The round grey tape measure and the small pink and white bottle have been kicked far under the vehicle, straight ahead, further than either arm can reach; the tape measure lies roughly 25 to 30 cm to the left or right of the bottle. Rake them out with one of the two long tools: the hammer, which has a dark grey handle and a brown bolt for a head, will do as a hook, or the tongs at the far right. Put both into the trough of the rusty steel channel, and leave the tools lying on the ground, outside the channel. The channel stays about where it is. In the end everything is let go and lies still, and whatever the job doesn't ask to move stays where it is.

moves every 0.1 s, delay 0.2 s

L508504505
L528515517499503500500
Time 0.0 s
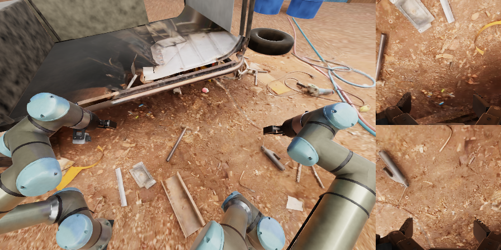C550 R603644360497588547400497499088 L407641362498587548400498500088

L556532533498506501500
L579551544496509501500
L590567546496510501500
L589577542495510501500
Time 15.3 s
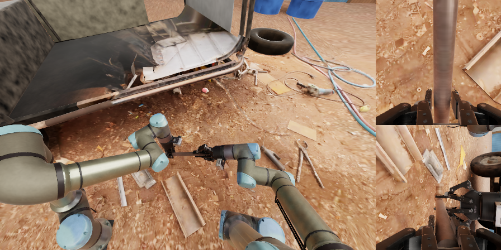C550 R513691357418551524451414514027 L481713366518598495473500404031

L500499500500499500532
L500500500500499500520
L500500500500500500507
hold
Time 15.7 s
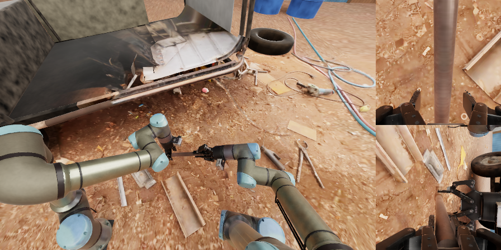C550 R513691357418552524450414515027 L482713366518598495474500404067

hold
hold
L495493499
L481477495
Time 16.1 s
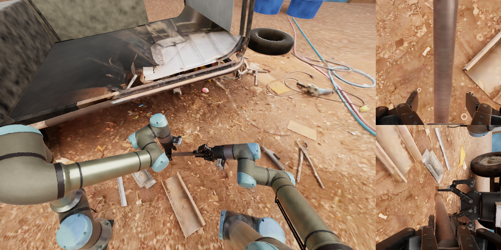C550 R513691357418551524451414514027 L482713366518598495473500404071

L462455489
L442438481
L428430472
L420432464
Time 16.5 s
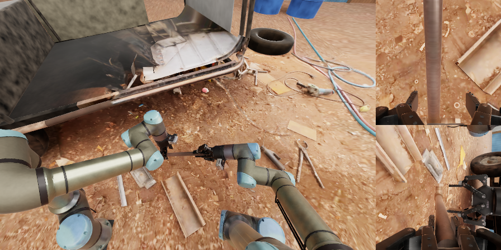C550 R513691357418551524451414514027 L473703363518598495473500404071

L419439458
L425451458
L439464463
L461480475
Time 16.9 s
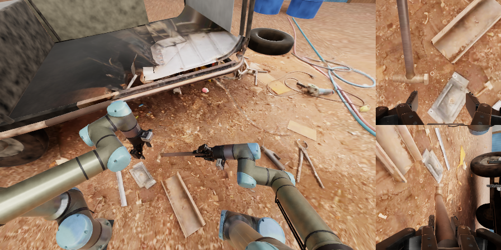C550 R513691357418551524451414514027 L442677348518598495473500404071

L482492488
L495499497
hold
hold
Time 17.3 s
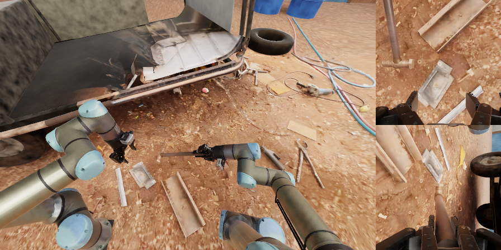C550 R513691357418551524451414514027 L433672341518598495473500404071

hold
R501500503
R502497510499501499490
R505493522499502498490
R508490535498503496490
R511488548498504495490
R512486560498505494490
